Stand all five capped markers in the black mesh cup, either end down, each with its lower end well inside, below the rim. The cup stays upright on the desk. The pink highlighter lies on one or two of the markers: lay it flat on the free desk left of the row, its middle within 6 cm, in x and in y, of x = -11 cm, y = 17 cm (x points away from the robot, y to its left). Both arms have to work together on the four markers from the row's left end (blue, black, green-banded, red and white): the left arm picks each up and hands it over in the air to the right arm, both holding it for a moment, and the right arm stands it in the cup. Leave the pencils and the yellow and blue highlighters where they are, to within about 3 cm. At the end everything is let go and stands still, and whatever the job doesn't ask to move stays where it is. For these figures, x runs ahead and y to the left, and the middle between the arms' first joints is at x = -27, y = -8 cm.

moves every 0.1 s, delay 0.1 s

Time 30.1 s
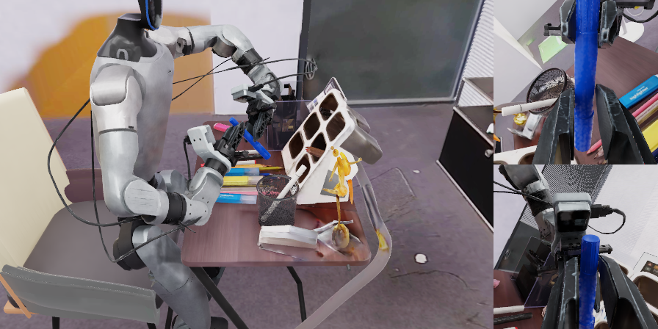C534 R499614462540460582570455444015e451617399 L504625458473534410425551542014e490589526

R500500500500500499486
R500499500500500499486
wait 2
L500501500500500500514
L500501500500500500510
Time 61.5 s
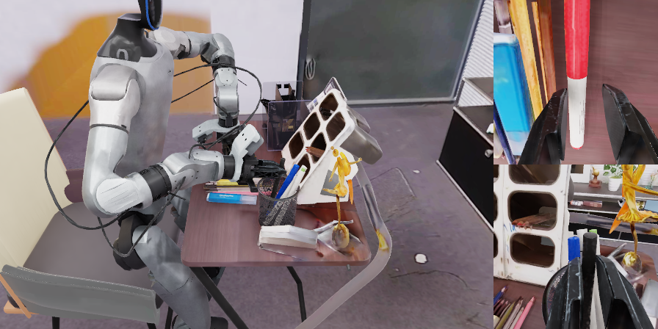C534 R523628435594524525526500403011e445612393 L490661490499600500488500599025e482597533

R499502503 L501505503
R499502503 L501503502
R499502503500499500522 L501502502500499500475
R499500502500499500522 L500502502500499500475
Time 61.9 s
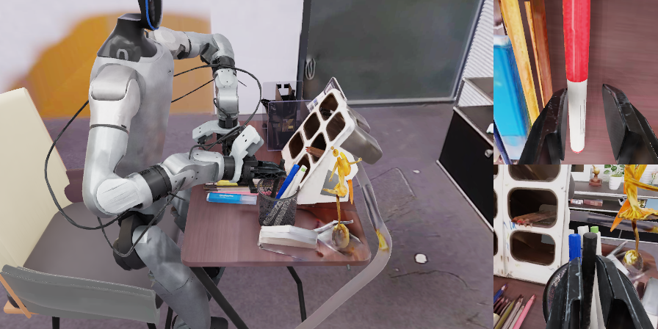C534 R523629436593524526527500404015e445612393 L490661490499600499489501599013e482597533

R499500501500499500515 L500502504501499500489
L500502504501499500489
L500502504501499500489
L500502504
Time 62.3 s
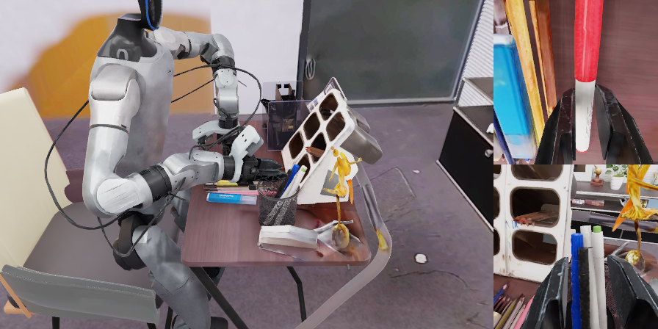C534 R523629436593524527527500404030e444611393 L490661490499600499489501599012e482596533

L500502504
R488496497 L501488503500498501490
R477491494 L501473501499497502490
R473485498501496494500 L503467491491495507490
R476482504502491487500 L505470481484494510490
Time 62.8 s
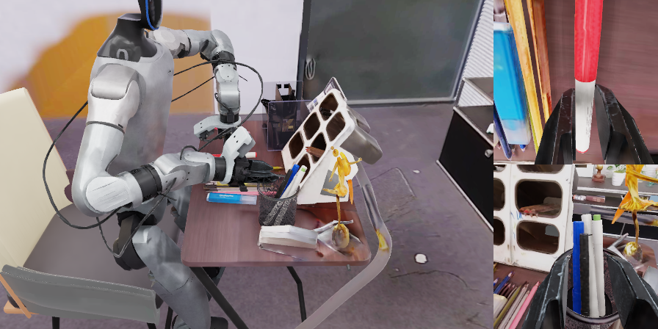C534 R515628434593525528529500404030e439609391 L491655490498600498486502599012e482594534

R482484509501488483500 L507476479481492513490
R486487510500487482500 L509478478480491513490
R488491511500487483500 L510479477480490512490
R487495512500486484500 L511478477480490512490
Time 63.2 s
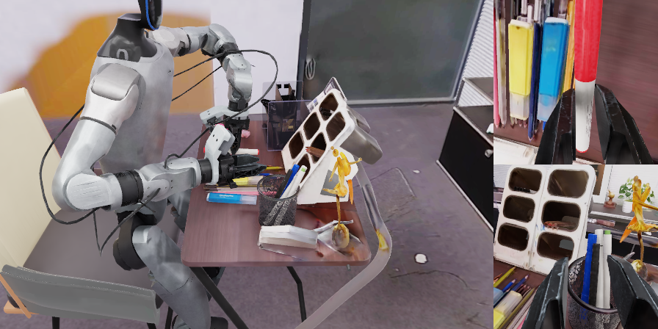C534 R510623437591506542542494409030e433608391 L493649484484596476474519595012e482591535

R487496512500486485500 L512477477480490511490
R487497512500487485500 L512476476479491511490
R487498512500487485500 L512476475479491511490
R487498512500487485500 L512476476478490512490
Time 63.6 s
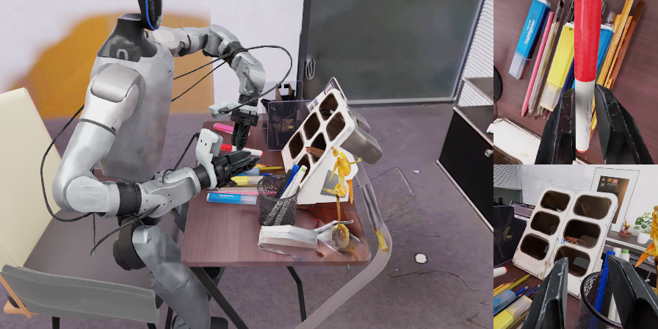C534 R506621442582489556555485418030e433611394 L496643477475585454460534585012e482592534

R486498512500486485500 L513476476478490512490
R486498512500486486500 L514475477478490512490
R486498511500487486500 L515474477479490511490
R486498511500487486500 L515473477479489511490
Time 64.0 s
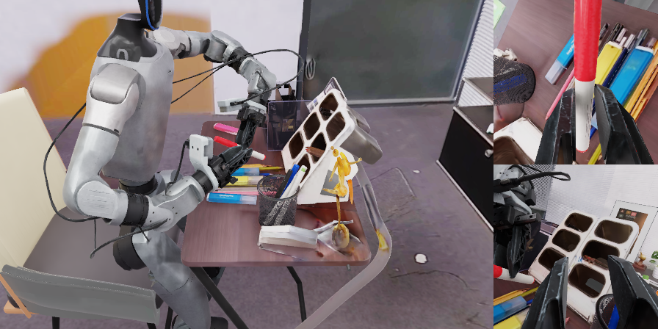C534 R501619446567474569564473428030e436615396 L499638470469568434445544571012e484595532

R487499510500488487500 L514474479480490510490
R489500508500489489500 L513476482482491509490
R491500507501491492500 L513478485484492507490e500512495
R494501504501495496500e504506507 L510482489489494503490e499508497
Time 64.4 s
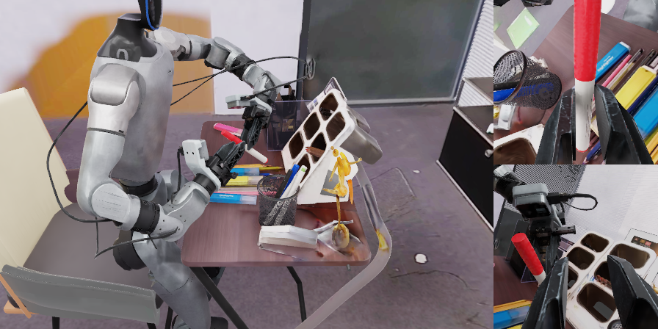C534 R498618450552465578568462438030e440618399 L502634464469551420433548556012e484599530

R496501503501497497500e502505506 L510483491490495502490
R497500501501497496500 L510484493492496502490
R498500501500497496500 L509484493491496503490
R498500502501497497500 L507485493492496502490
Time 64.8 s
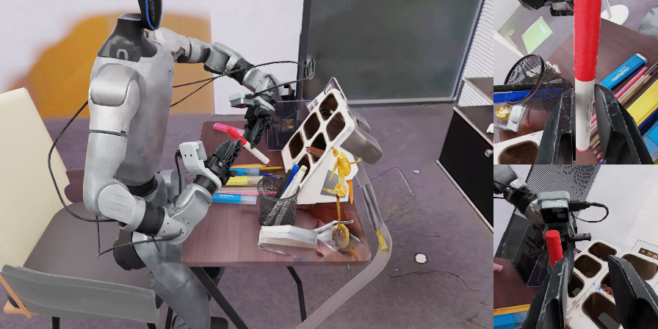C534 R496618451545462581569457441030e442619400 L503631461470544415429549550012e484601529

R498500502501497498500 L507486493492496502490
R498500502501497498500 L507486493492497502490
R498500501501498498500 L507486494492497502490
R500499501502499498500 L507487495493497501490
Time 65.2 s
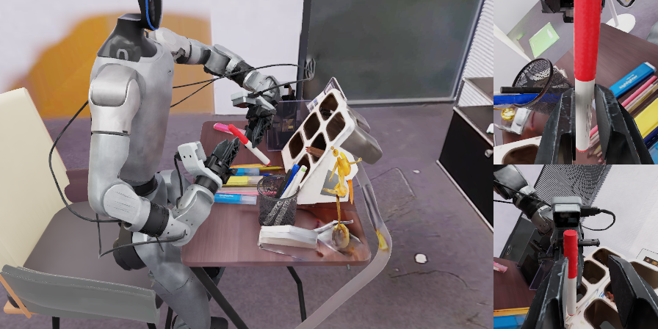C534 R494618452540461583570454445030e443619401 L504630460471538412426549546013e484602528

L506488496495498500490
L506489497496498499490
L505490498496498499490
L505490498496498499490
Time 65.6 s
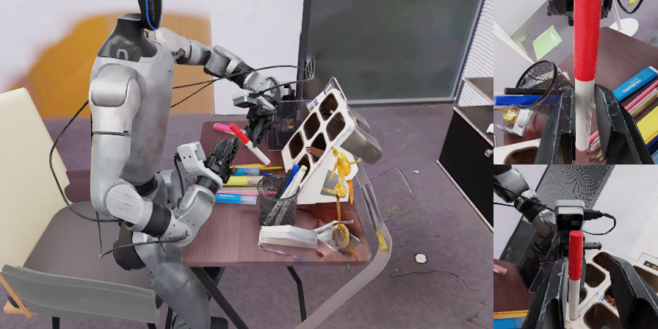C534 R494618452539460583569454445030e444620401 L504629459472537411425549544013e484603528

L505490498496499499490
L505490499497499499490
L504492499
L503495500
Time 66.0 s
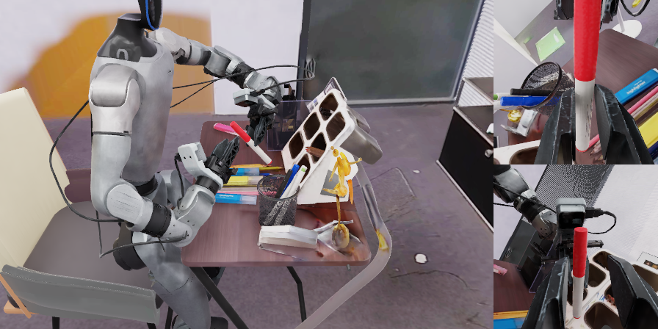C534 R495618452540459582569455444030e444620401 L505628459473535410424550542013e484603528

L501497500
L501498500
hold
hold
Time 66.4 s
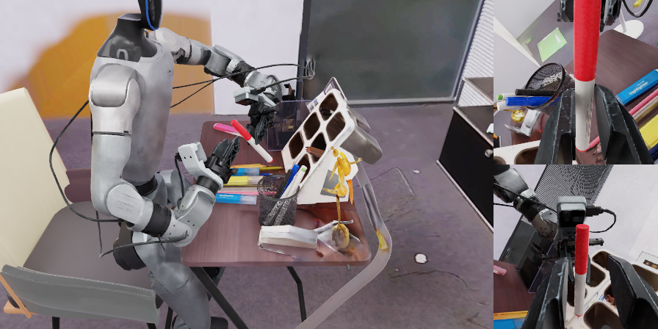C534 R495618452540459582569455444030e444620402 L506627459473534410425551542013e484603528

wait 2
R505498511
R511496521
R512494524
R510494520
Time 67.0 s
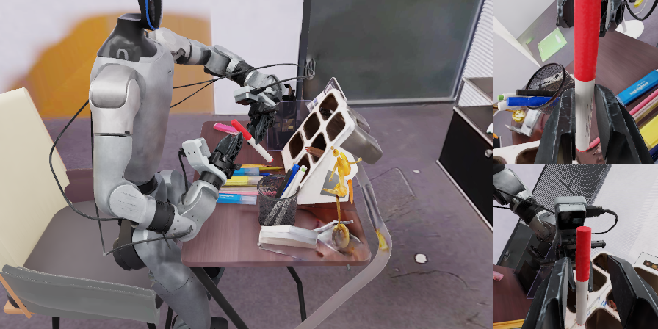C534 R498616457540458581570456443030e445622404 L506627459473534410425551542013e484603528

R507495515
R506495512
R503497507499500500469
R501498503499500499469
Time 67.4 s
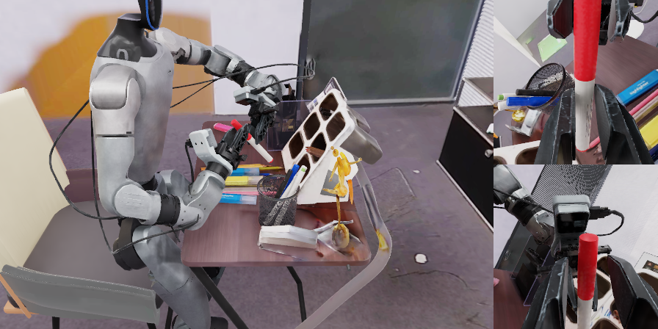C534 R500615462540459582570456444016e446622405 L506627459473534410425551542013e484603528

R500499501499500499483
R500499501499500499486
R500499501499500499486
R500499501499500499486
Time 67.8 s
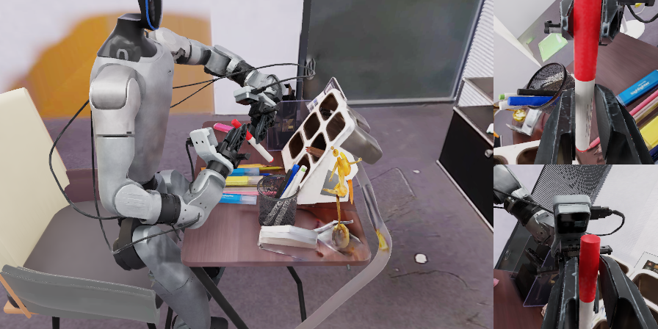C534 R500615462540459582570456444015e447622405 L506627459473534410424551541013e484602528

hold
hold
L499501500500500500520
L499501500500500500521
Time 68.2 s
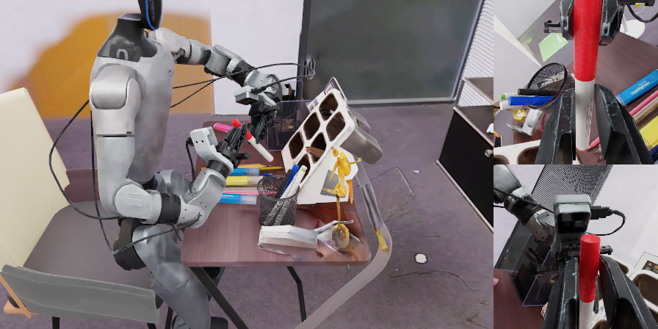C534 R500615462540460582570455444014e447622405 L506627459474534410425551541017e484602528

L499501500500500500515
hold
hold
hold
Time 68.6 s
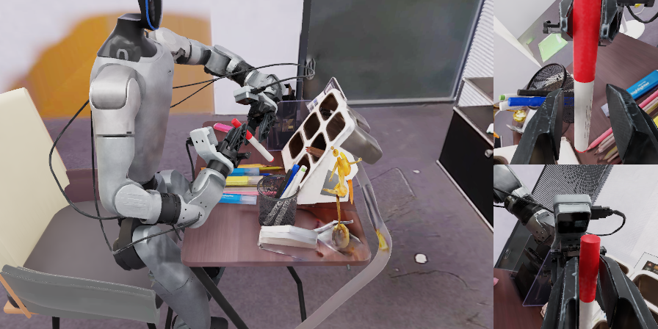C534 R500615462540460582570455444015e446621404 L506627459473534410425551541031e484602528

hold
R493492491 L501499503
R487484481 L502498506
R491479474502505506490 L503497508
R500476472504510511490 L504495509
R508479476504514514490 L505494509
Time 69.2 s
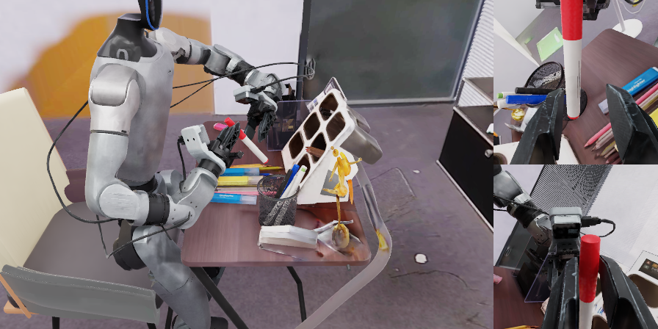C534 R496610454546463581569458442015e441617398 L506627461473535410425551543031e484602529

R513482479503515515490 L505494509
R517486481503516516490 L505494509
R518488481503516517490 L505494510
R517489482503517517490 L505494510
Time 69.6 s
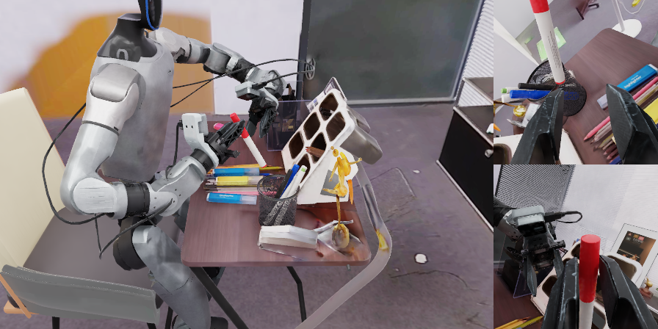C534 R501604448566472570564472428015e434609392 L507626464473535410425551543031e483601530

R517490482503516517490e491485492 L505494509
R516491483503516517490e495485493 L505494509
R517492482502516517490 L506494509
R517494482501516517490 L506494510
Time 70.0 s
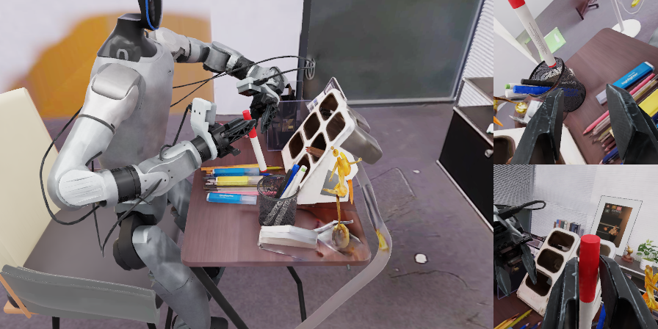C534 R507601442583485554552485416015e433603389 L507624467472535410425550543031e483601530

R518495482502516517490 L506494510
R520498482502515516490 L505494509
R520502484502513515490 L505494508
R517505486501510513490 L505495507
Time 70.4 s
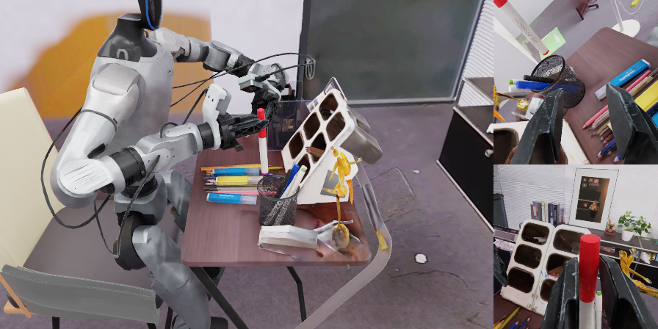C534 R514599436592500538538495408015e438598386 L508623469472535410425550543031e483600531

R515508489500508510490 L504496506
R513508490500506507490 L504496505
R512508491500505505490 L504496504
R510509491500504505490 L504497504
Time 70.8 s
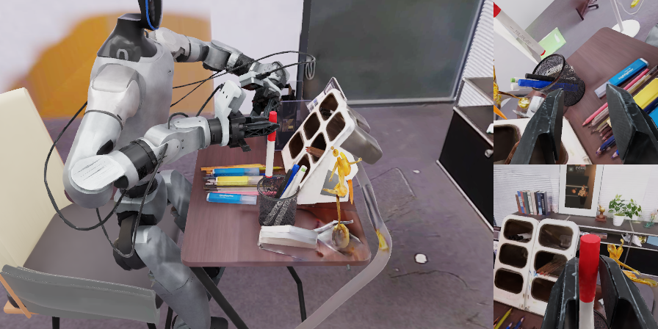C534 R519600434594507532532499405015e443597385 L509623471472534410425550543031e483600531

R508507493500503503490e506496499 L503496503
R507506494499503503490 L503496503
R507504494500503502490 L503497503
R507503494500503502490 L503497502
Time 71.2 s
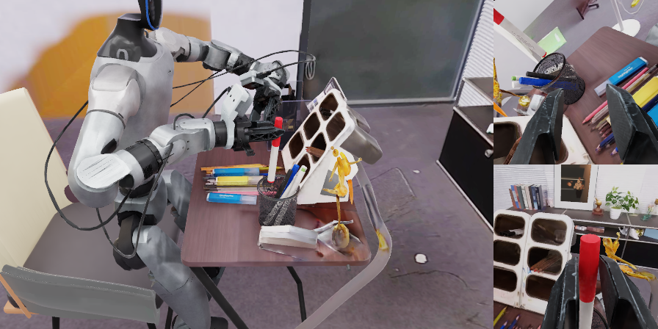C534 R521602433595510530530500405015e445597385 L509623472472535410425550543031e482600531

R507504493500503502490 L503497502
R506503494499502502490 L503497502
R504502495 L502496501
R503501496 L503497501
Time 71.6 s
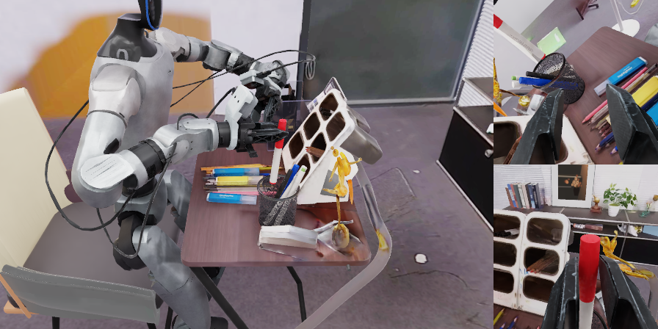C534 R522603432595512529529501404015e446597385 L509622472473534410425550542031e482600531

R502500496 L502498501
R502500496 L501498501
R502500496
R502500497
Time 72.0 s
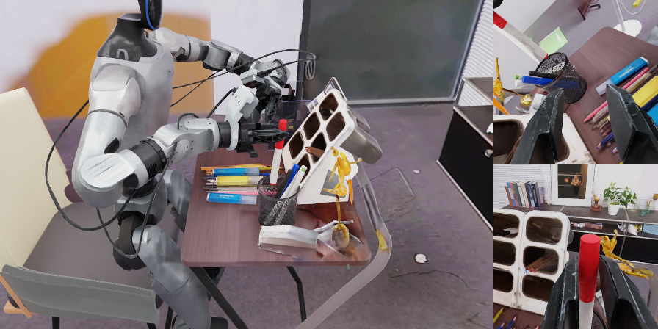C534 R522603432595513528529500404015e446597385 L510622472473534410424551541031e482600531

R501500498
hold
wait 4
R502511500500501501490
R503523500500501503490
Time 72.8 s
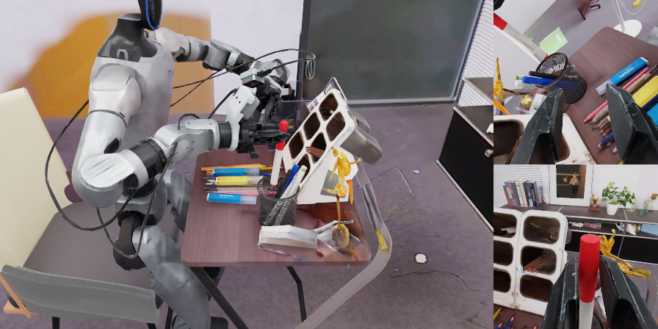C534 R523604431595513528528501404015e446598385 L509622472473534410424551541031e482600532

R504534500498500504490
R504537500497499505490
R503537501497499505490
R503535502498499505490
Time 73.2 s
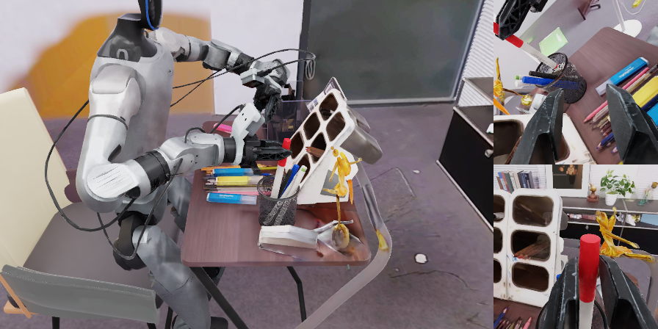C534 R525616430595519526526501404015e446603387 L509622472473534410424551541031e482600532

R502529502498499504490
R502523502499499503490
R501514503
R500509504
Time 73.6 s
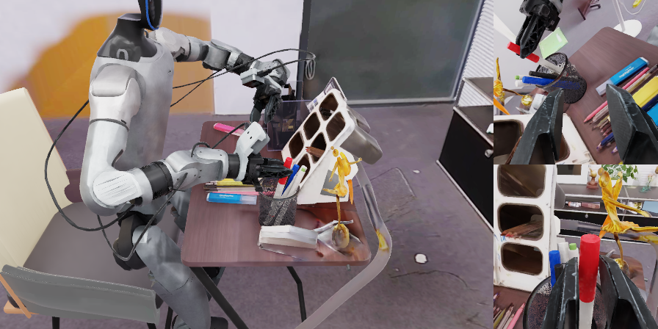C534 R525625430594524525526501403015e446606389 L509622472473534410424551541031e482600532

R500504504
R499501504
R499500504499499500518
R499499504500499500518
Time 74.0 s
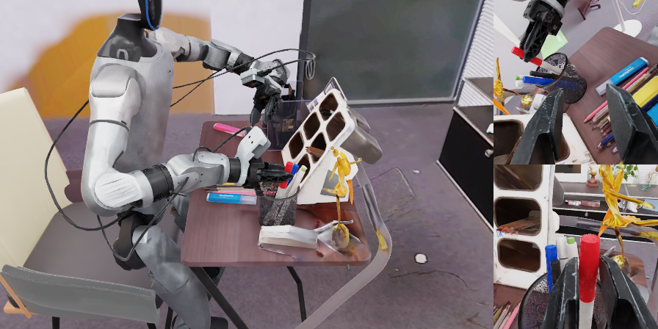C534 R526626430594524525526501403017e446607390 L509622472473534410424551541031e482600532

R499499504500499500513
R498499504
R499499504
R499500503
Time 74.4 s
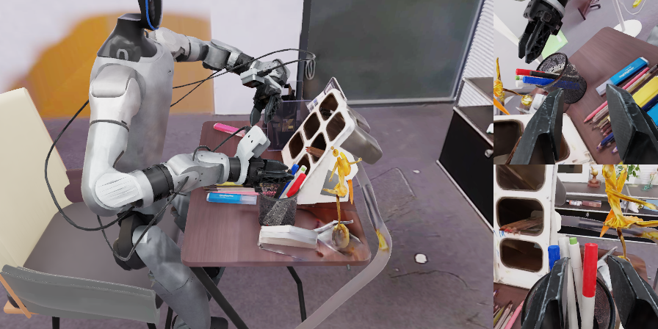C534 R525626431593524526527501404031e446607390 L509622472473534410424551541031e482600532

R500500501
R487495497
R475489493
R480488494
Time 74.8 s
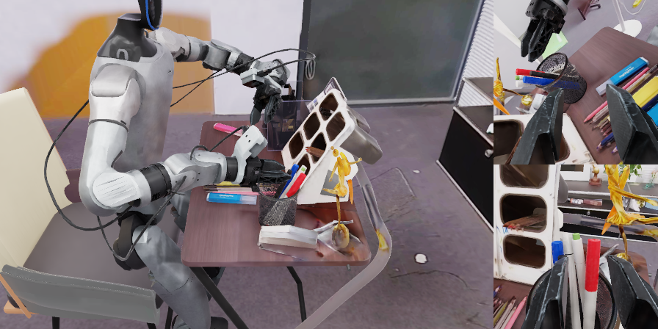C534 R521626430593527526527500404031e444605389 L509622472473534410424551541031e482600532

R483481497
R480478495
R476472493
R479465495
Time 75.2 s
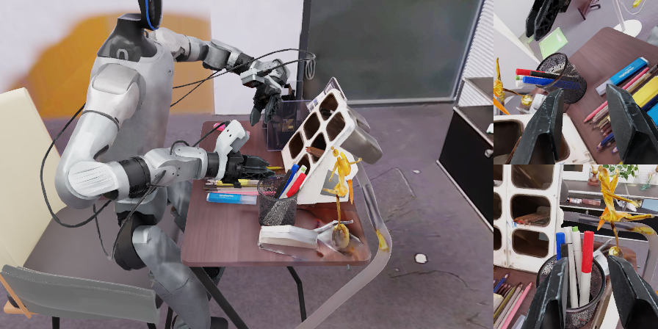C534 R513620427593526526527499404031e437597385 L509622472473534410424551541031e482600532

R489474498502500498500
R497485500503500498500
R501495499
hold
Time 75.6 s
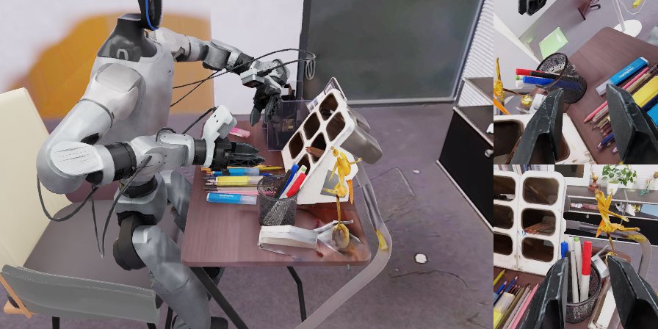C534 R510613427593523527528500404031e435589384 L509622472473534410424551541031e482600532

R500502498
R500502498
R500501498
hold
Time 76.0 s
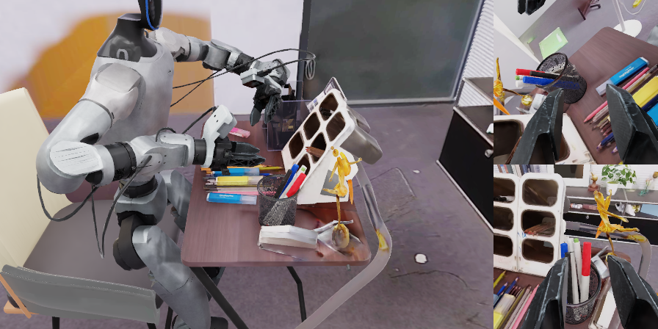C534 R510613427593524526527501404031e435589384 L509622472473534410424551541031e482600532

hold
hold
hold
hold
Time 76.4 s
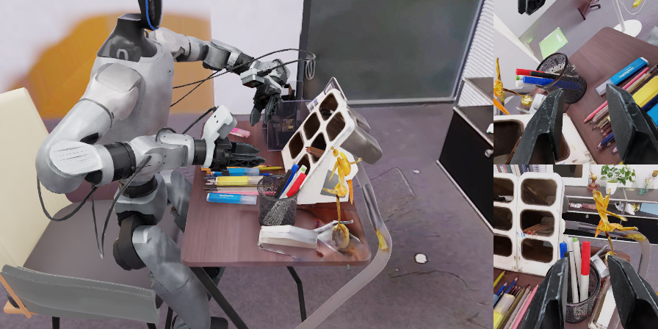C534 R510613427593524526527501404031e434589384 L509622472473534410424551541031e482600532

hold
hold
hold
hold
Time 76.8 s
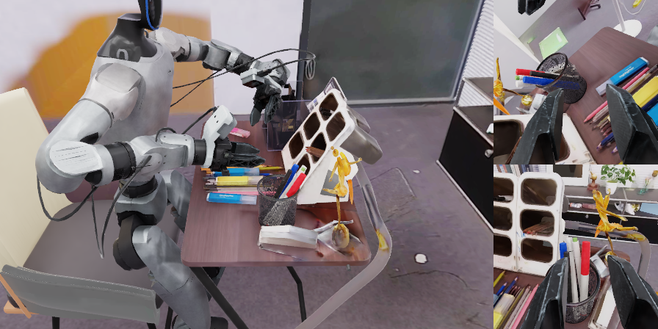C534 R510613427593524526527501404031e434589384 L509622472473534410424551541031e482600532

hold
hold
hold
hold
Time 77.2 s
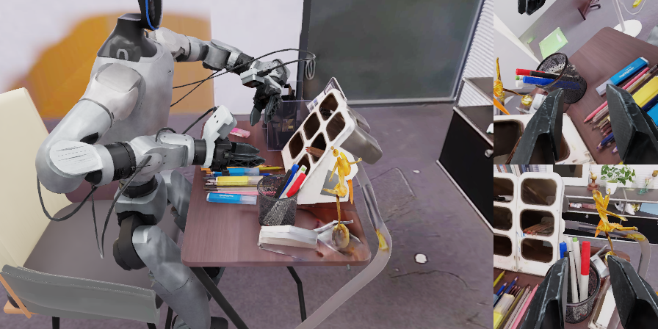C534 R510613427593524526527501404031e434589384 L509622472473534410424551541031e482600532

hold
hold
hold
hold
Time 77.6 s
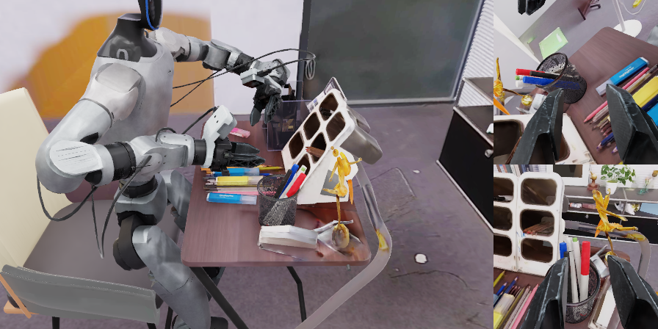C534 R510613427593524526527501404031e434589384 L509622472473534410424551541031e482600532

done
